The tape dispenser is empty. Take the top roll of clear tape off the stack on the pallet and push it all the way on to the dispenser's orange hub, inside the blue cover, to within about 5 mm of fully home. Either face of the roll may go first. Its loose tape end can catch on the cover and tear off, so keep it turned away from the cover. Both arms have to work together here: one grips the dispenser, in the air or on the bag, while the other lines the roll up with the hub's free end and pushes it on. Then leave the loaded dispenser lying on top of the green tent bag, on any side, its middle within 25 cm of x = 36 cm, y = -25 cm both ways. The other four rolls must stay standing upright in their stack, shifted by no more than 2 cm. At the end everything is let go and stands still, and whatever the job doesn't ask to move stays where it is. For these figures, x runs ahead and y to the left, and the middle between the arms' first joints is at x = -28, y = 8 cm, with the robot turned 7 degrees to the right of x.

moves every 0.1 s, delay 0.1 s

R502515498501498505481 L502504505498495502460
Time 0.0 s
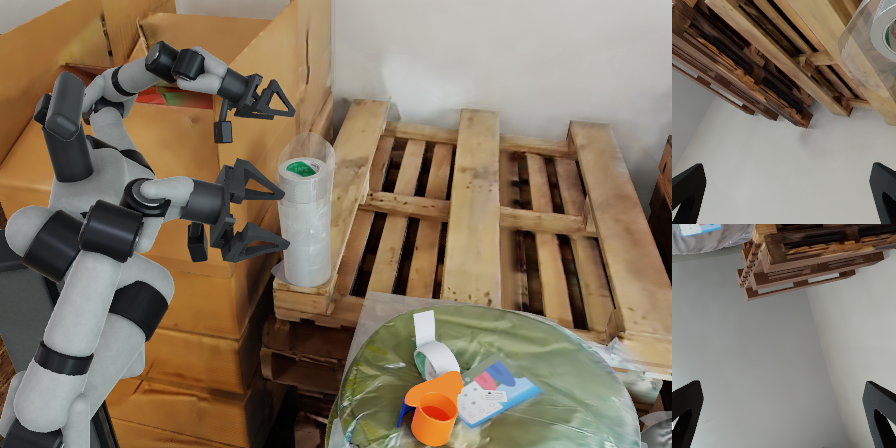C535 R481633437589540523487472595089e406675377 L473642542578560520449542575089e369655580

R504529494500496509481 L504507508497491504460
R505539493501495512490 L506509510496490505462
R503524495500497507500 L504506505498494503482
R503523495500497507500 L504505507498493503500
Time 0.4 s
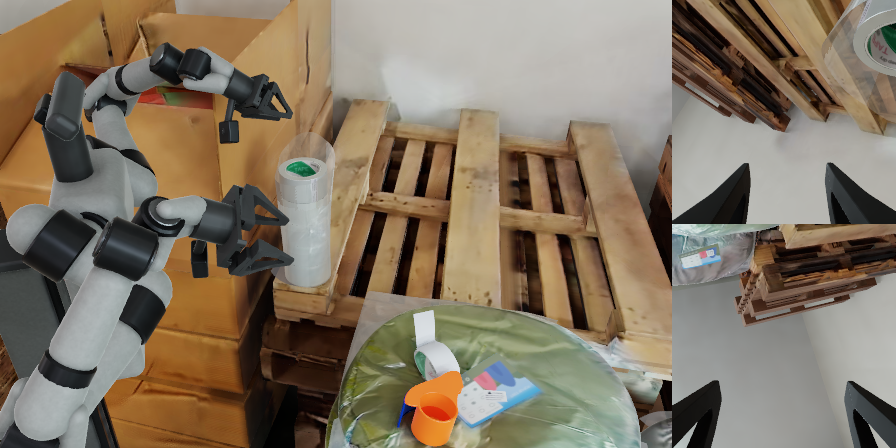C535 R482643436582550528486469594069e404678377 L474645545573564525439543567038e371653580

R505530494501496509500e498509502 L505507510497491504500
R507538492501495511500e496510502 L507509511497489505500
R504522493500497506500 L505505507498493502500
R503522495500497506500 L505505506498494502500
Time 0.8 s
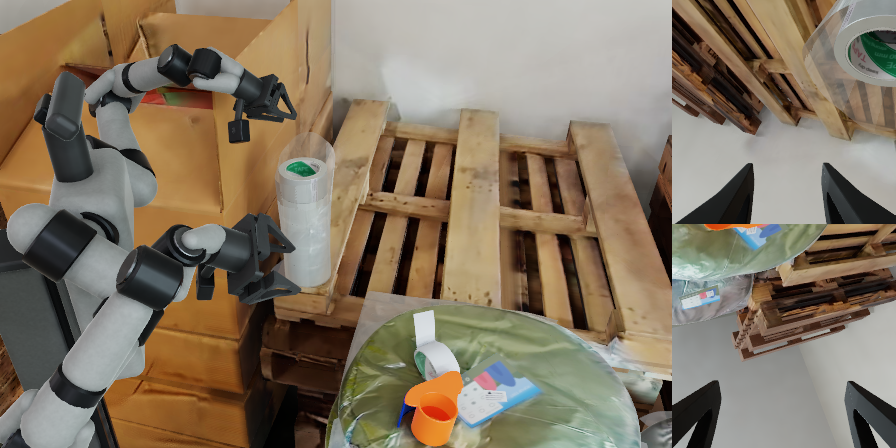C535 R484656434572560535484465592069e402681378 L476648549565570530429542556036e374651581

R504530493500496509500 L505506509497491503500
R505539492500495512500 L506509511497489505500e511486502
R504523494500497507500 L504505506499493503500e507489502
R504524495500497507500 L503500505499494502500
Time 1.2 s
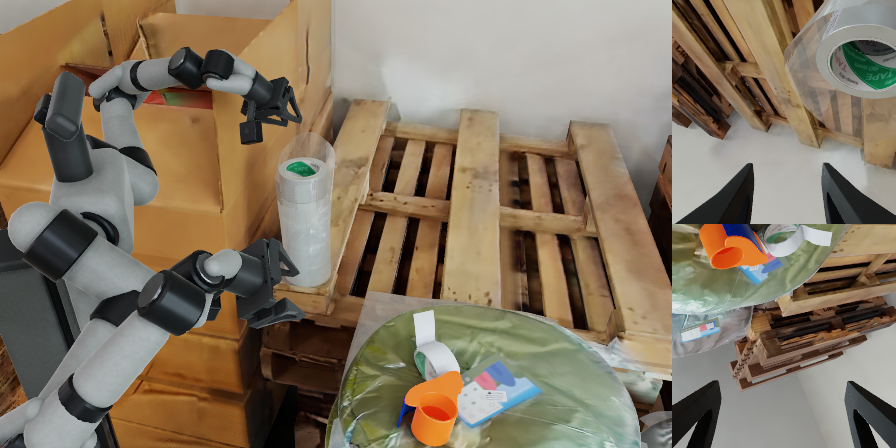C535 R485666432563567539484462591069e401682378 L478652553556575534420540545036e377648582

R504531494500495509500 L505500507498491502500
R505540492500494512500 L507506511497489504500
R503523495499496507500e507504500 L505505506498494503500
R503523496499497507500e508504500 L504504506498494502500
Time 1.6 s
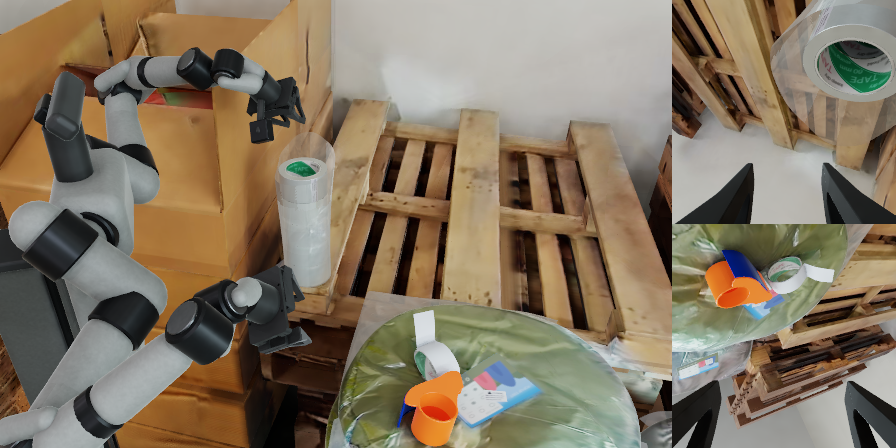C535 R487678430552573544484458589069e402682377 L479653556549579537414538534036e381645582

R504527494500496508500 L505506509497491503500
R505535493501494510500 L506508511497489505500
R504523494500496506500 L504504506499493503500
R504523495499496507500 L505503506499493502500
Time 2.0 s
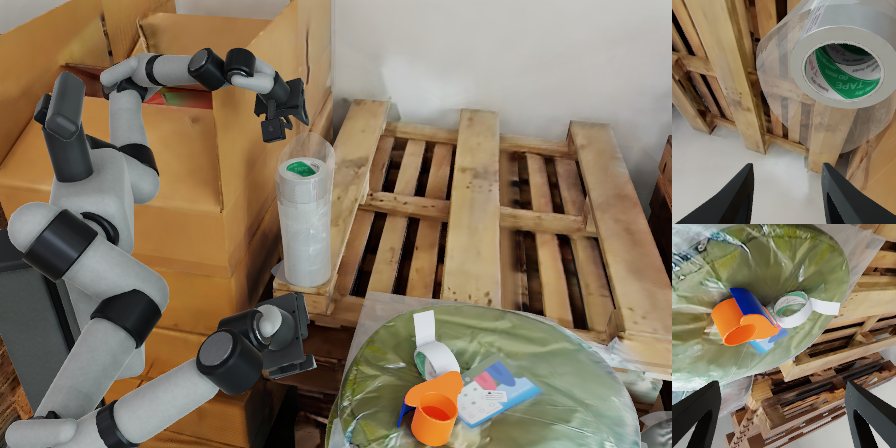C535 R488691429538579549484454587069e405682377 L480657560538584538408533519036e384642582

R505528494499495508500 L506503509498491503500
R507538493499494511500 L506507510497490504500
R504522495499496506500 L504501504499494502500
R511518498497496504500 L504501503498494502500
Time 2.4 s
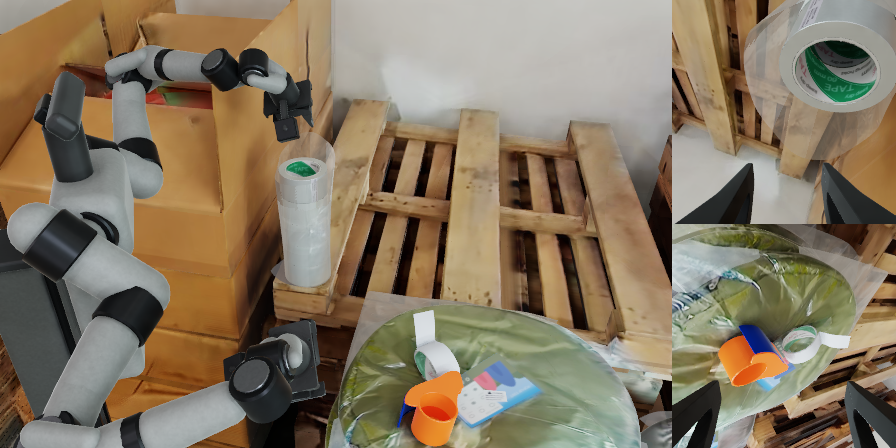C535 R490701427526582551485451586069e410681376 L482659563531587539405530508036e387637581

R516523501496493504500 L504505507496491504500
R519531501495492507500 L505507510496490505500
R514514499496495503500 L504502505498494503500
R521505504494495498500 L504502504498494503500
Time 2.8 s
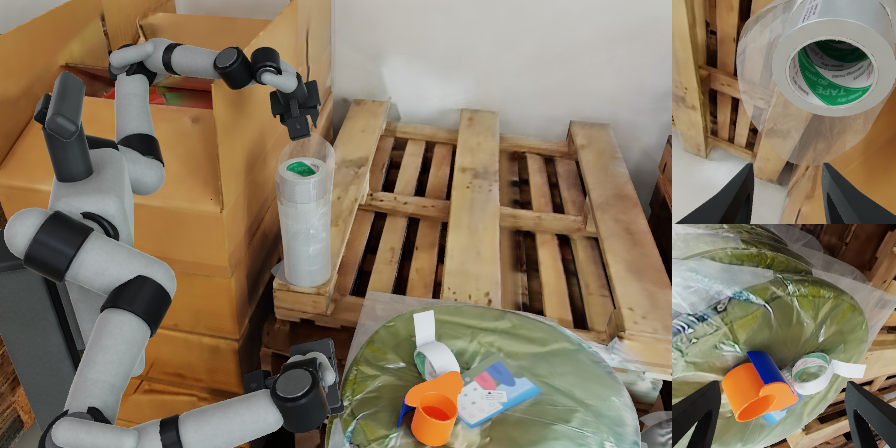C535 R495712428514586550483453586069e419678376 L484662566522590537403525495036e391632580

R528508509492493497500 L505506507497491504500
R533512511490492498500 L506508510496489505500e512476491
R526499505494496496500e526476503 L504504505498494503500e507477492
R528493508494496494500e524474504 L505500504499494501500
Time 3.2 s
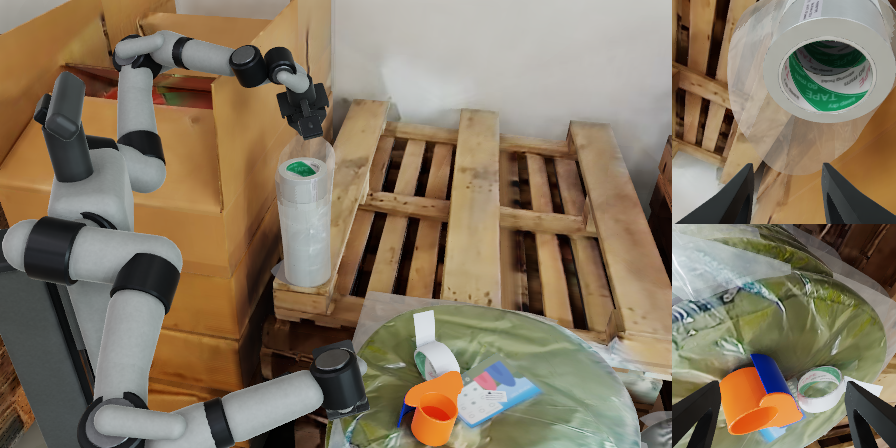C535 R503718433510590543475460588069e432673378 L484666570510593534403517482036e395626578

R531501509490494494500 L507499505498492501500
R536501515490493494500 L507506509497490504500
R528493511495496494500 L503509507498493504500e510481490
R529493511494496494500e523495518 L503509506497493504500e510479488
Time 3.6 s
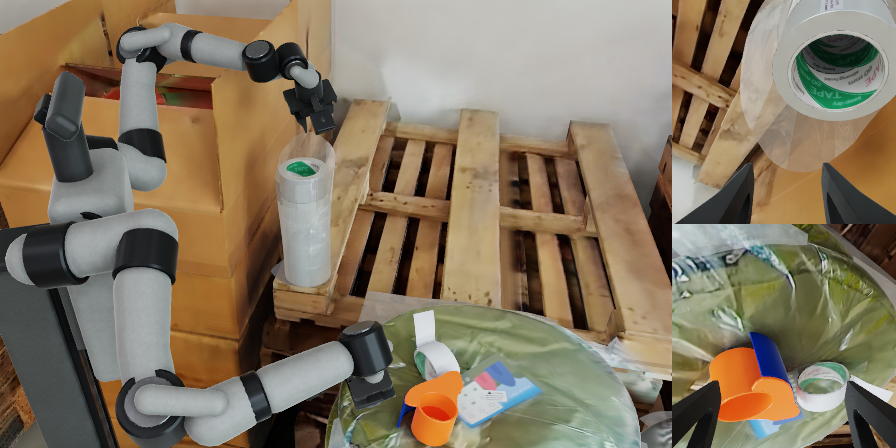C535 R514720438512593535466471590069e442669384 L487666573504595532406514470036e398621576

R530503510490494495500e527498525 L506503506498492503500
R531503517491493495500 L509499508498491502500
R524497515495495496500 L505504506498493503500
R520499511496496497500 L501510505497494504500e511486488
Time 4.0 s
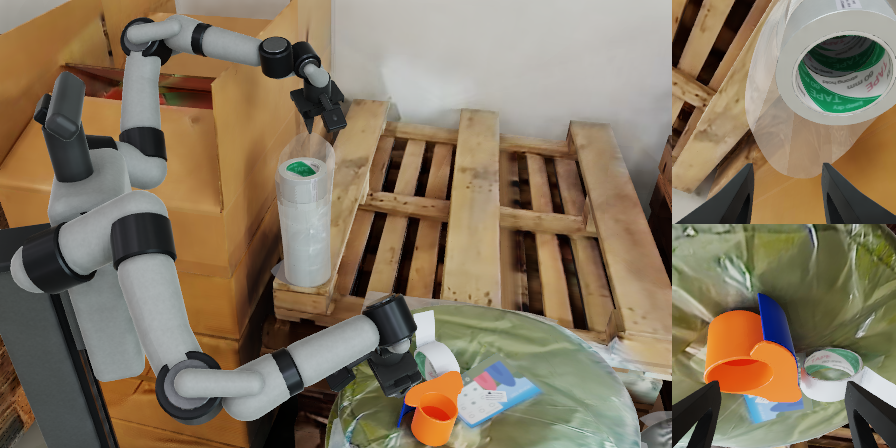C535 R526720444517595525458485589069e453670394 L489667576496596527410508458036e403615571

R518502507495496498500e514500519 L502508504498494504500e511483486
R515503509495496498500e513495516 L505500505500495502500
R513499506496497498500 L506496502500497500500
R513498503497499497500 L503502501e506489490
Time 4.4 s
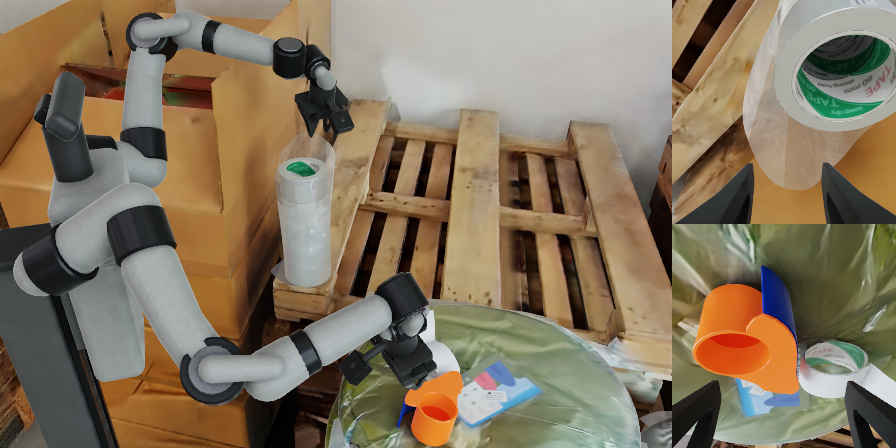C535 R531722446518596520453491588069e457670400 L489670578490597524413503451036e407612568

R509501502497499499500 L502503500499498501500e506487488
R506503502497498500500e506483503 L502501502500498501500
R507501501497499499500e505479501 L504497501500499500500
R511496497497500497500 L503499501500499500500
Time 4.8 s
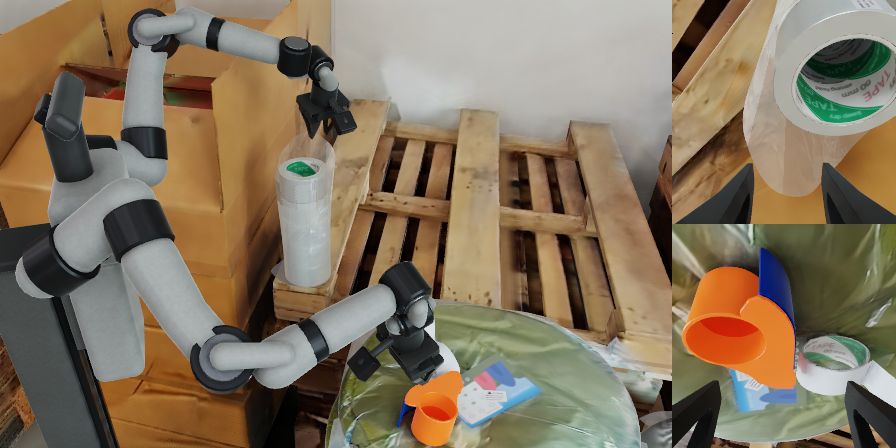C535 R533724450517597518449494586069e460667404 L489671579488597521415501447036e409609565

R513495495497501497500 L503501501500499501500e506493491
R507499497e504484503 Le505491490
R502502500e502487501
R501498496 L502496499
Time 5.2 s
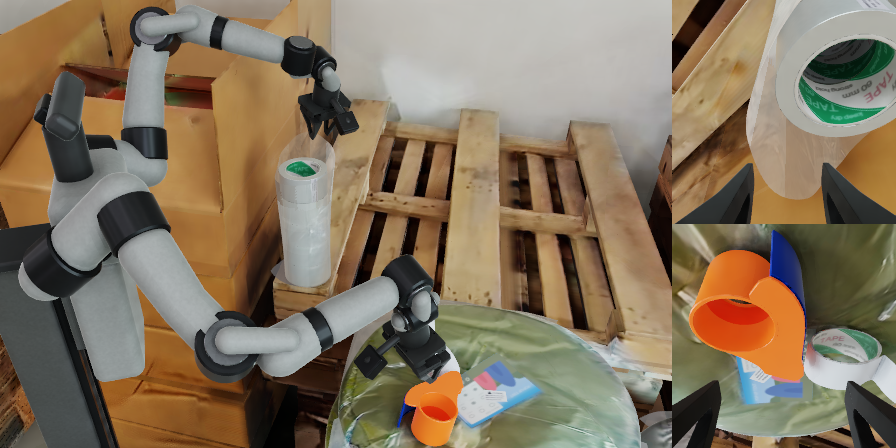C535 R536723450521597515449497586069e461663405 L489673579485597520416499446036e410607563

R504496493 L502498499
R502497495
R501498495
R501499496
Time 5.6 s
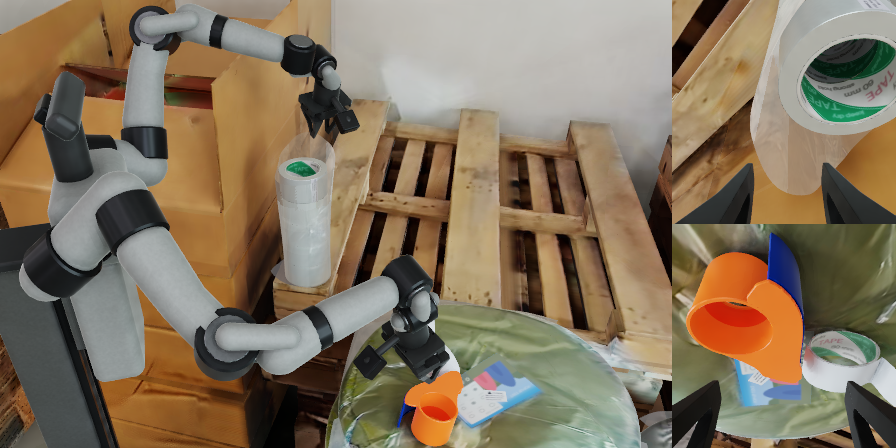C535 R536723449521597515450497586069e462662404 L490672579486597521416500446036e410607563

R501500498
hold
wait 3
R503514502499500500500 L499513499500499500500
R507529504 L499527498
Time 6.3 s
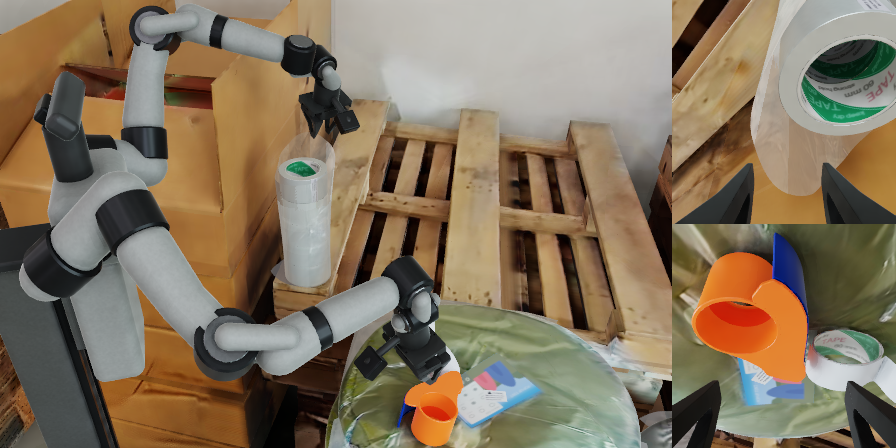C535 R537723448521597514450498587069e462662405 L490672579487597521416500446036e411607563

R504524507 L497524498
R500528509499499502500e505498513 L497525497499498502500
R504529507e507495515 L499521498
R505520506 L500516498
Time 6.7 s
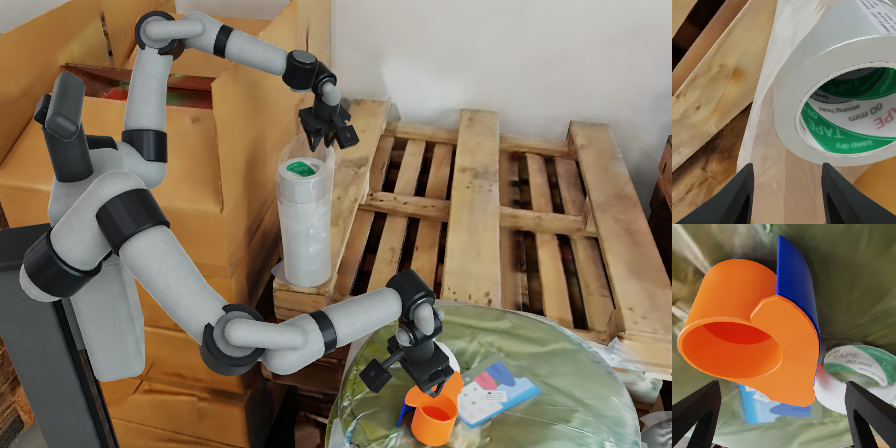C535 R539734449520597513451499587069e463664409 L490681579486597521416500445036e412610564

R505514506 L499517499
R505513505499499499500 L500515499
R503516505e505495512 L499514498
R501512505e504492510 L499511498
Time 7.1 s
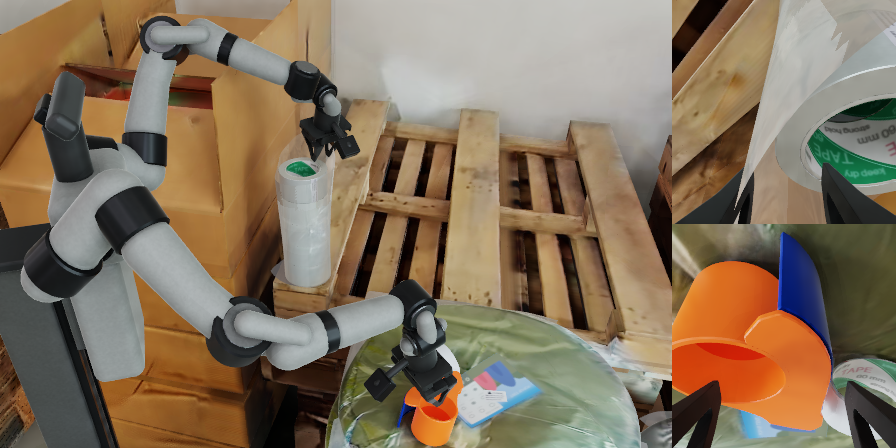C535 R542740450521597511451500587069e465664413 L490687579486597521417500445036e414613565

R501507504 L500508498
R504504505 L500507500e500509506
R502507505 L500507499e500510506
R501509503e503494509 L499508501
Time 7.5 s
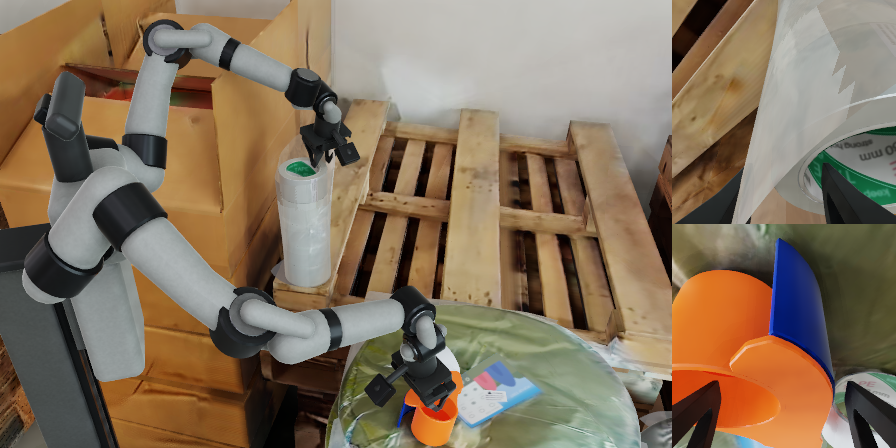C535 R542744451520597511451500587069e466663417 L490691577486597521416500445036e415615566

R501508503e503492510 L499507502
R501506504 L500506502
R502502507 L501503501
R501501505
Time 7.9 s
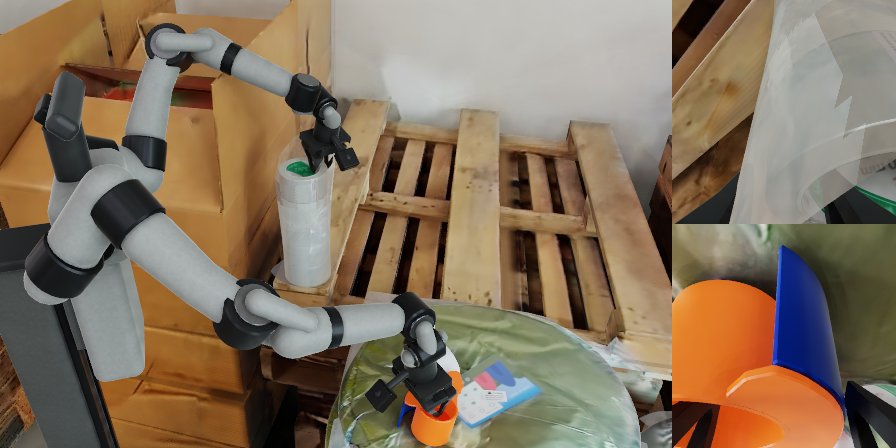C535 R542747451520597511451500587069e467662419 L489694578485597520417498445036e415617567

L501499501
L501499502
L501499502
hold
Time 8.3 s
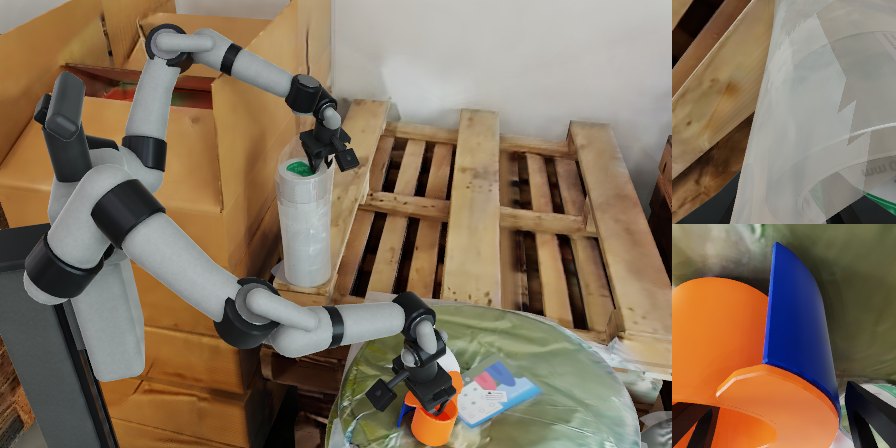C535 R542747451520597511451500587069e467662420 L489694578485597521417499445036e415617567

hold
hold
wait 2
R500500500500500500460 L500499500500500500463
R500500500500500500460 L500499500500500500463
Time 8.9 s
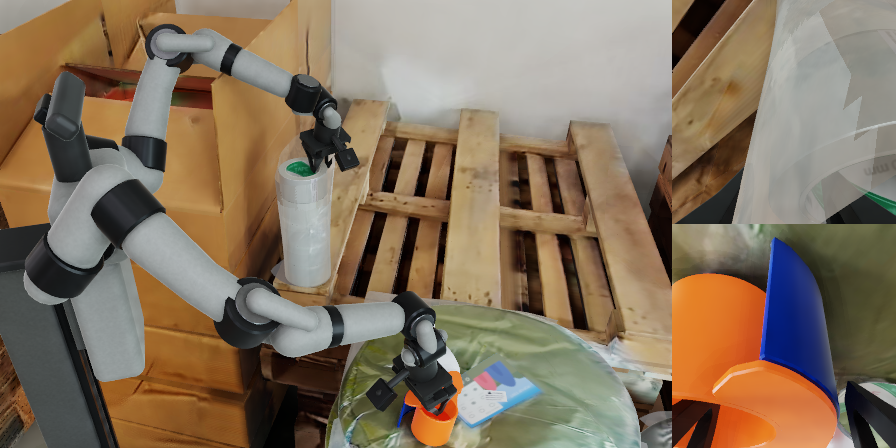C535 R542747452520597512450500587062e467662420 L490694578485597521417499445029e415617567

R500500500500500500460 L500500500500500500477
R500500500500500500460 L500500499500500500481
R500500500500500500460 L500500499500500500481
R500500500500500500460 L500500499500500500481
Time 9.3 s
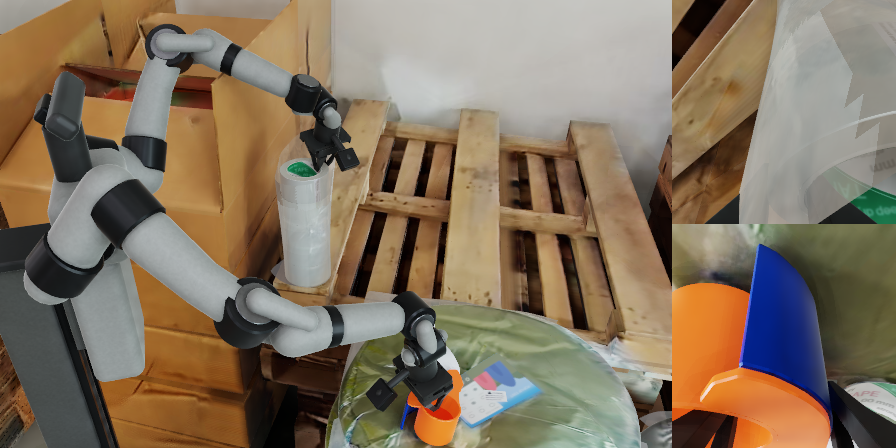C535 R542747452520597512450500587047e467662420 L490694578485597521417499445019e415617567

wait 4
R500479500 L500478500
R500458500 L500456500
R501441500502501500490 L502440501
R500441499505502501490 L504436504502500497490
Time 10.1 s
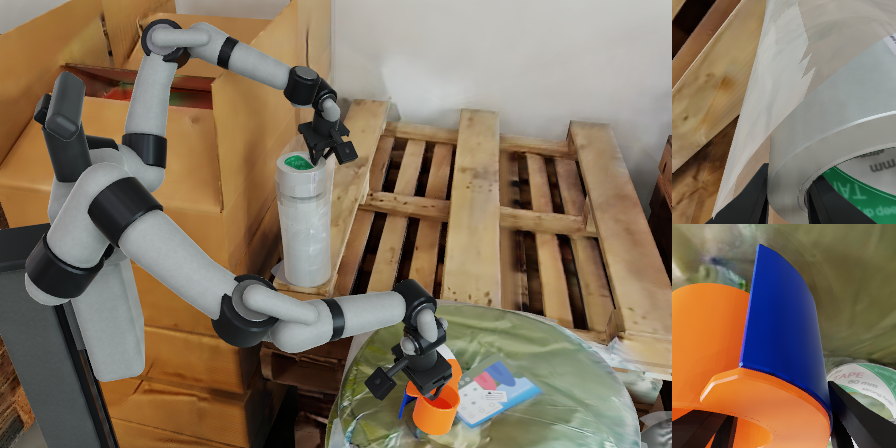C535 R542738453519597513450498586047e467658417 L489685577483597520417497445019e413614566

R493456501510503504490 L501445498500505495490
R488469504515503506490 L499453492498509494490
R485477506517503507490 L498466486497512491490e473486502
R484480507517503508490 L498477485497514490490e472491505
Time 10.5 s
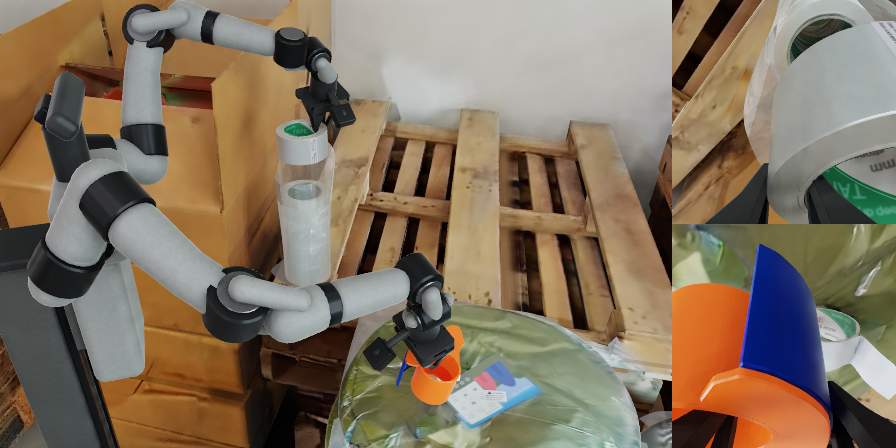C535 R539721456516595528453482586047e465650411 L490665574493598520412503453019e406606565

R484480507517503508490 L498484482496514490490
R483479509518503508490 L498485483496514490490
R484478508518503508490e492507483 L499484483496515490490
R485479508518503508490e492510484 L500483483497515489490
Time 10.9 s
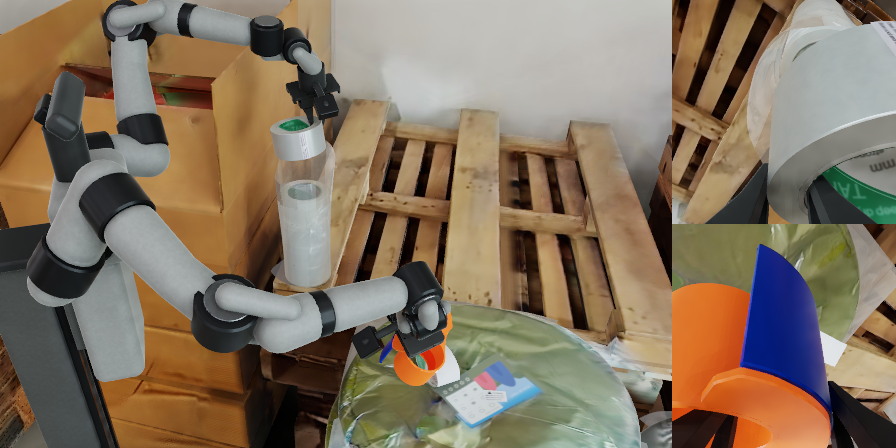C535 R533713460508586550459456580047e462649405 L488660566508599515405512472019e396606568

R483482507517503509490 L500483483497515489490
R482482507517503509490 L500481482497515489490
R483481508518503508490 L501481482497515489490e483515512
R485479508518503508490e490511485 L501481482497515488490
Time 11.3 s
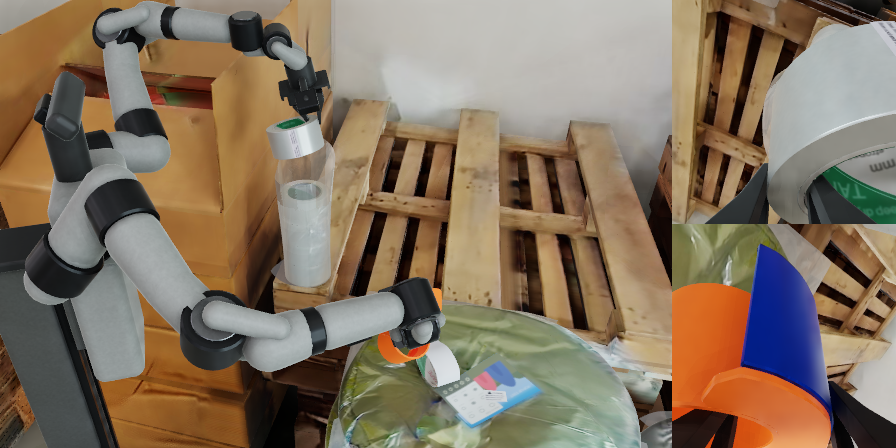C535 R527704464501571570469434568047e459651399 L488655559523597507403524492019e388612574

R485478509518503508490e490515486 L500482483497515489490
R483482508517502508490 L499484483496515490490
R482485507516502509490 L499485483496514490490
R484481508518503508490 L500483482497515489490
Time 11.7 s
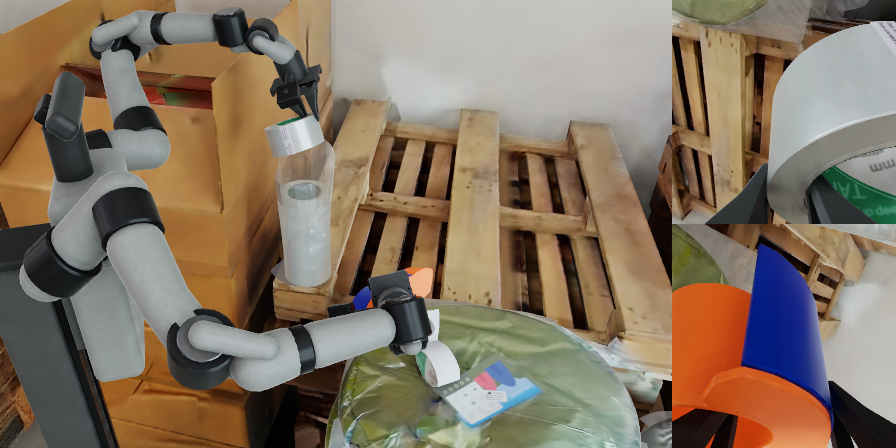C535 R521694469497549587480414547047e455655393 L487649550538592494408538512019e383621579

R485478508518503508490e488514487 L500482482497515488490
R485479508518503508490e487519487 L500482482497515489490
R484484507517503509490 L499483482497515489490
R482485508517502509490 L499483482496515489490
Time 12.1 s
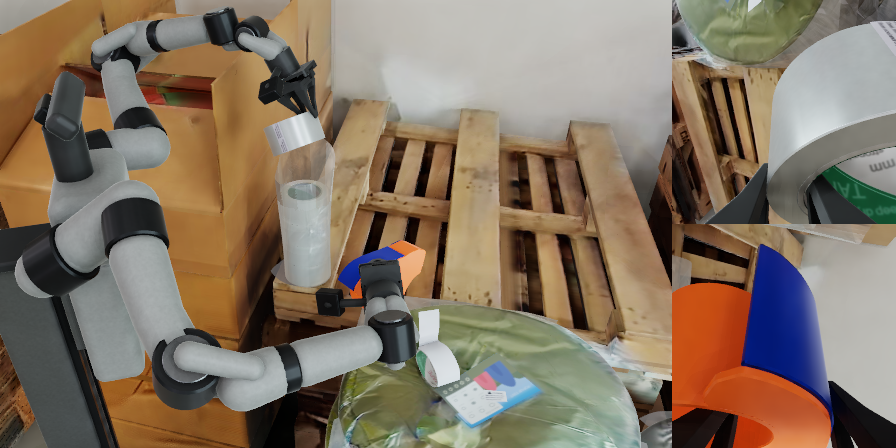C535 R516685472498527596489404527047e451659389 L487644543547587482418550528019e381627581

R485480508517502508490e487516490 L499483482496515489490
R485478508518503508490e486521491 L499484482496514490490
R485482508518503508490 L499483481495514490490
R483485508517502509490 L499483481495515490490
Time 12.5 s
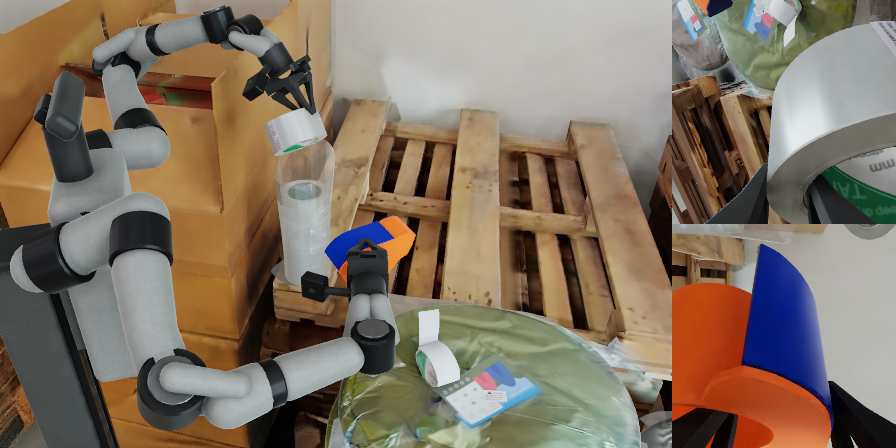C535 R510675477500500600501400500047e446665385 L486638534554577466436563543019e381631583

R485480508518502509490 L499484482495515490490
R485477508518503508490e485526496 L499485483496514491490
R485479509518503508490e483535498 L498487482496515492490
R485485509518502510490 L498487482496515492490e506495497
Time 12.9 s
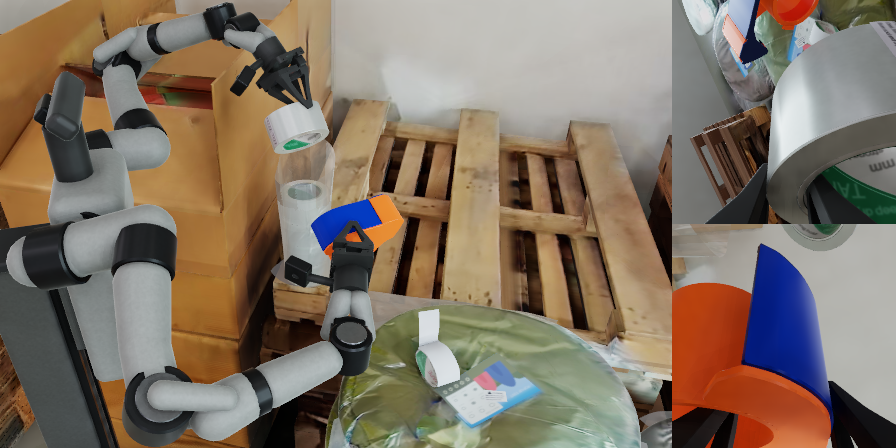C535 R505667480504478598508403478047e441670384 L486632527555568453454573551019e381631582

R484485510518501510490 L499486482495514491490e508494497
R485478508519502508490e483537507 L500489482495514492490
R484476509519502508490e480546513 L500491483496515493490
R486481508519503509490 L500486485497514491490
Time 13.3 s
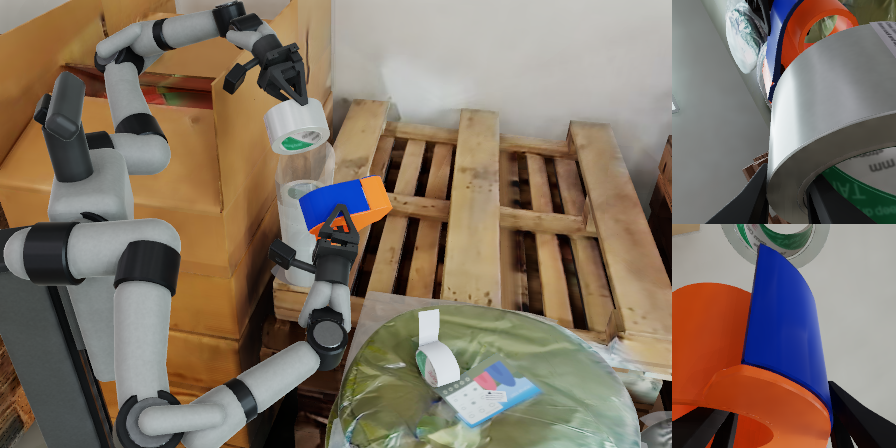C535 R499659483511456589517413455047e436682385 L484627519551558437475580554019e384627581

R490490505512501506490 L501493491498508495490
R494492502508500504490e487527514 L503502492499503498490
R495492502506500503490e486530517 L503505490499502498490
R494492502507500503490 L502507488
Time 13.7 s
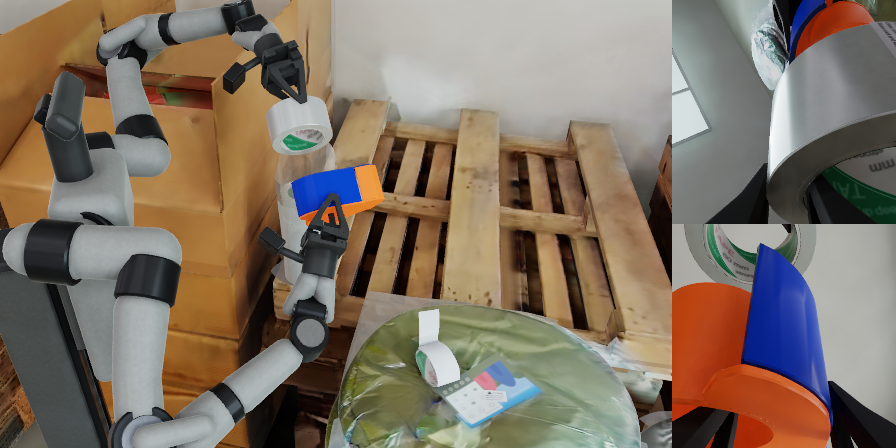C535 R496654486516444581522422442047e431694390 L485625514548553430486583554019e386623579

R496494501506501502490 L502506490500502499490
R496494501504500502490e490520515 L502503493
R495494501504500501490e488521517 L502502495
R496496500504500502490 L502502495500501498490
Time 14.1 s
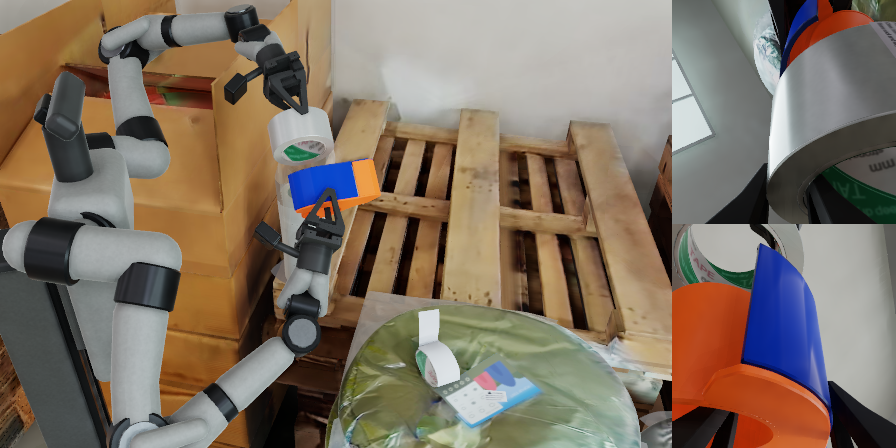C535 R495652487518440578524426437047e427701395 L485628510547553429488583554019e388622579

R496495501504500501490 L502503494
R496494502503500501490e493512512 L502503494
R497496501e493512512 L501501497499501499490
R497499500
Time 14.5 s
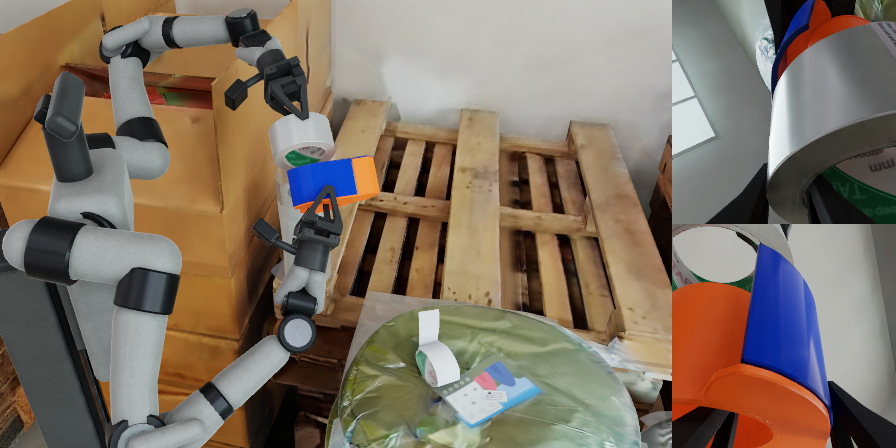C535 R494650487520436574525430433047e425706399 L485630508547552428489584554019e388622579

L501498501
L501497501
L501496501
L501497500
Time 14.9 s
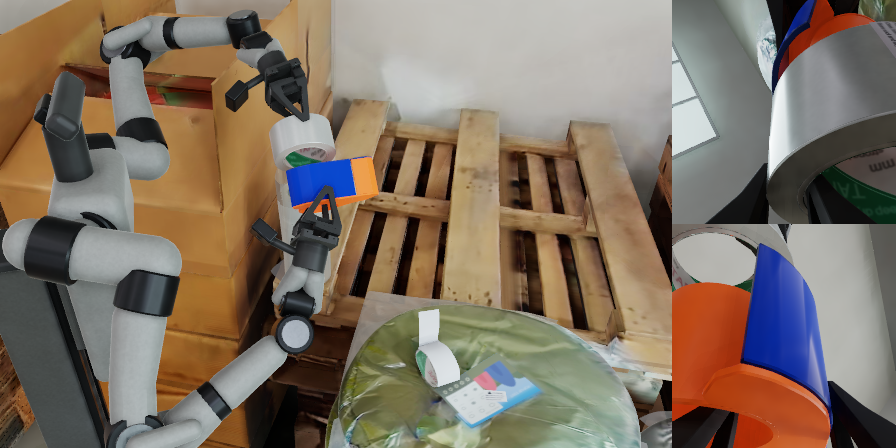C535 R494651487521436574525430433047e423707401 L486630508546551428490584553019e388622579

hold
hold
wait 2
L502503498
L503505496
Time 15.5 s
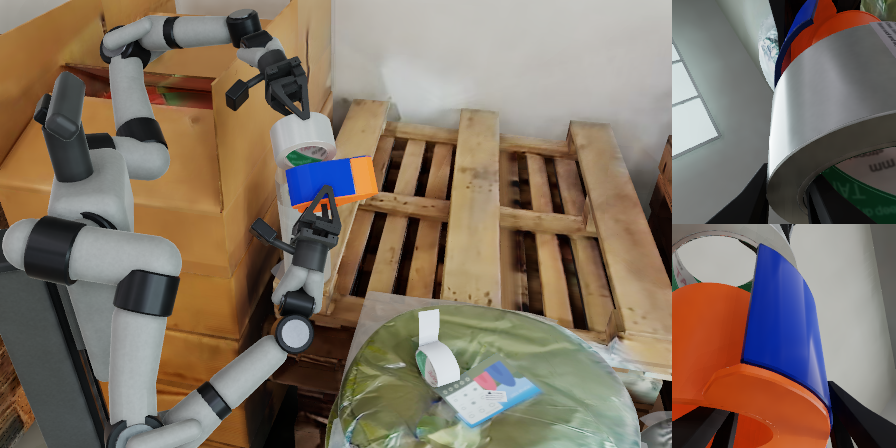C535 R494651487520436574525430433047e423707401 L486629508547551428491584553019e389622579

L504508496
L503508497
L502508496
L502508495
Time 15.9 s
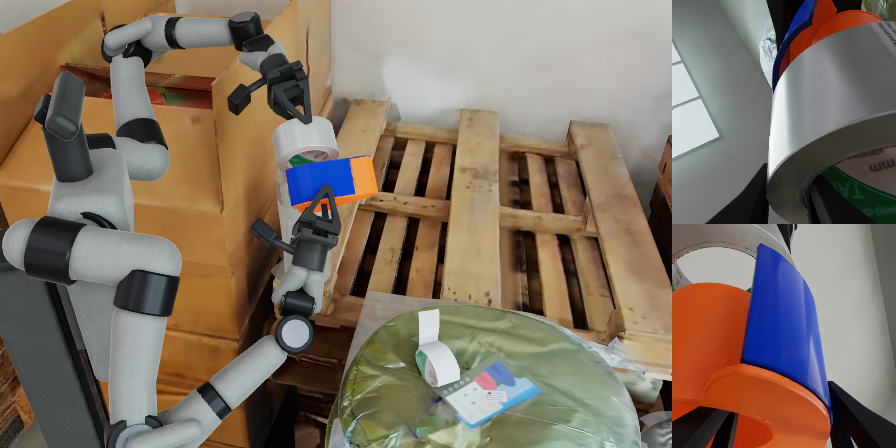C535 R494651487520436574525430433047e423707401 L487631506547551428491584553019e389621578

L502509494
L501507497
L500504499
L500502500
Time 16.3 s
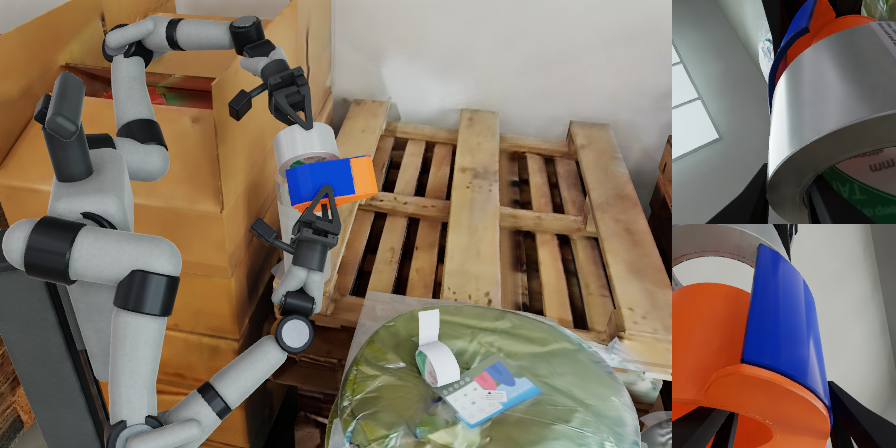C535 R494651487520436574525430433047e423707401 L487633505546551428491584554019e390621578

L500502500
L500502500
L500502500
L500502500
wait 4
L501502500
L502503499
L502504497
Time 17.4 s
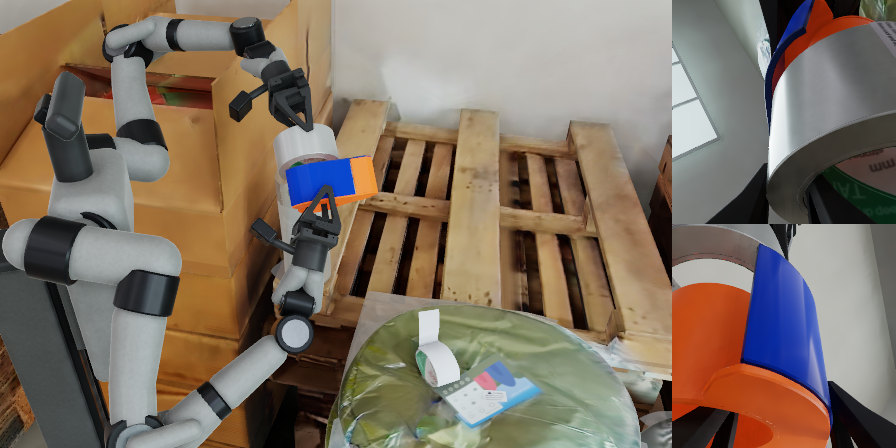C535 R494651487520436574525430433047e423707401 L487634505546551428490584553019e390621578

L502504495
L501502496
L501500496
L501499496
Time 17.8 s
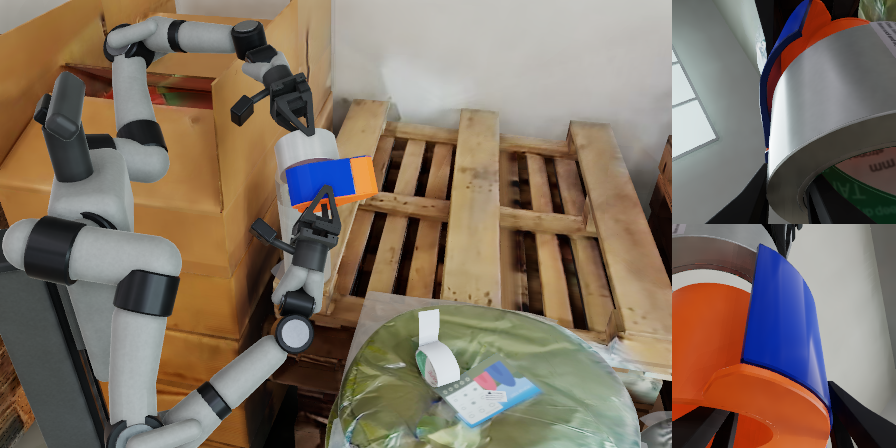C535 R494650487520436575525430433047e423707401 L488635504546552428490584554019e391621577

L501499494
L501499493
L501500493500500500490
L501502493
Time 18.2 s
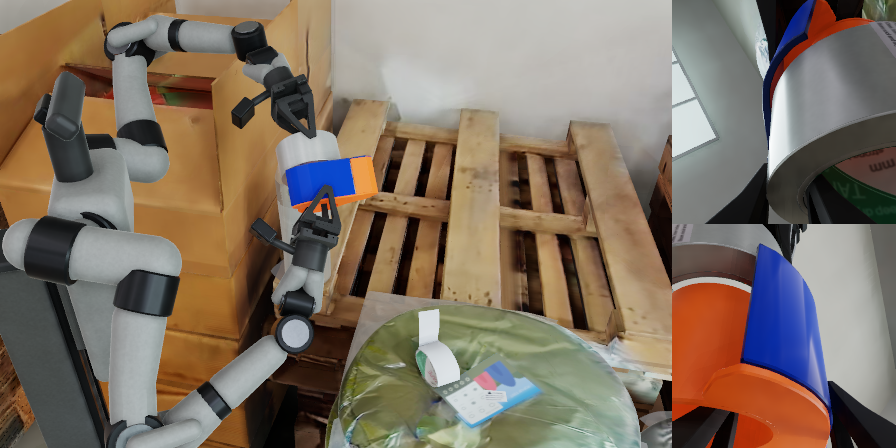C535 R494651487520436574525430433047e423707401 L489636502547552428490583554019e392619577

L501500495500500500490
L501501494502501501490
L501502493503501501490
L501502493504501502490
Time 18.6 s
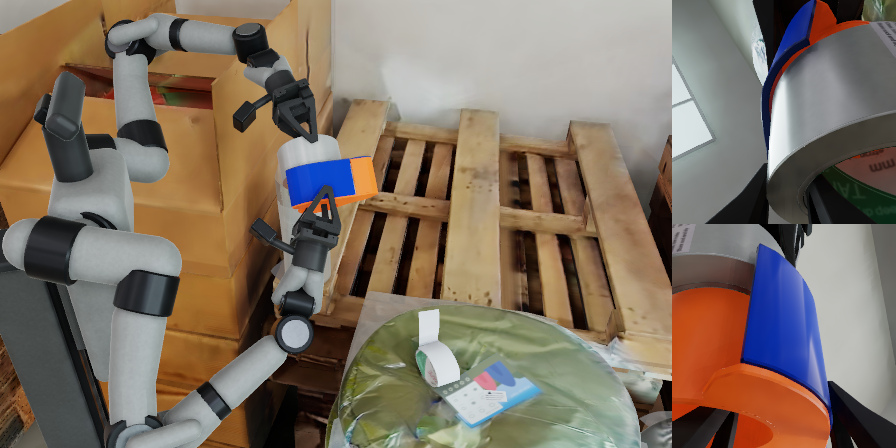C535 R494651487520437575525430434047e423707401 L489637500546554430489582556019e393618576

L501501494503501501490
L502500495503501501490
L501501494504501501490
L501501493505501502490
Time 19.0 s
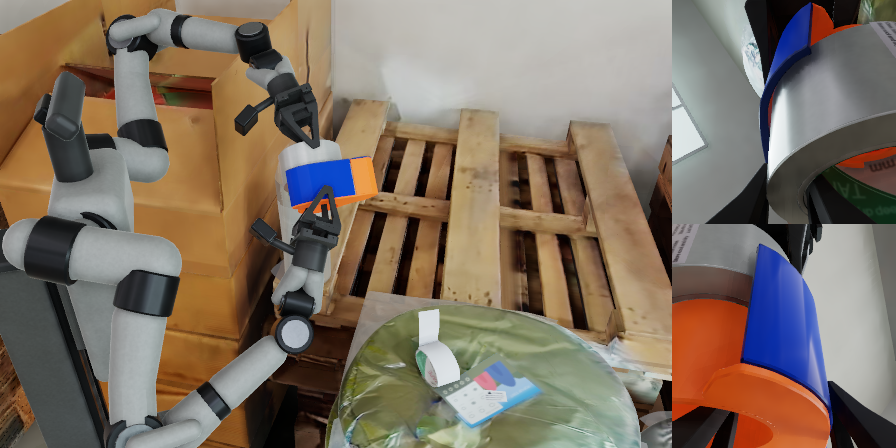C535 R494651487520437575525429434047e423707401 L490638498545558432489579560019e395614573

L501501494504501502490
L502501494504501501490
L501502493504501501490
L501502493504501501490
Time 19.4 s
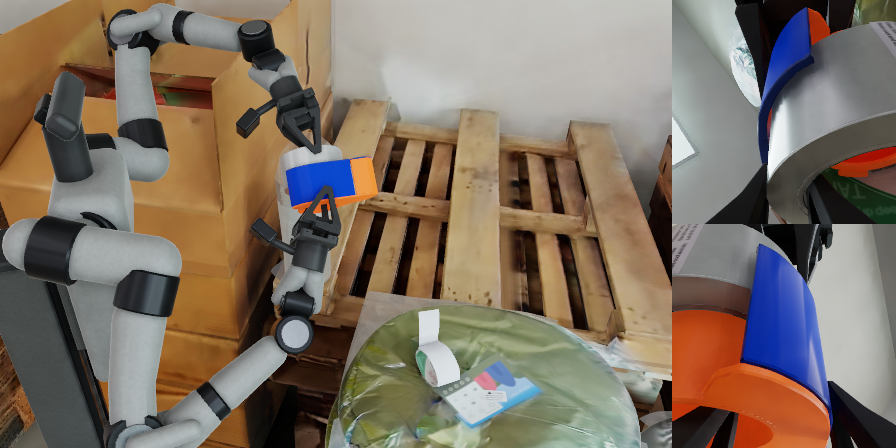C535 R494651487520437575525429434047e423707401 L491640496543563435487575565019e397611571

L501501494503500501490
L501498497
L500497498
L500497499
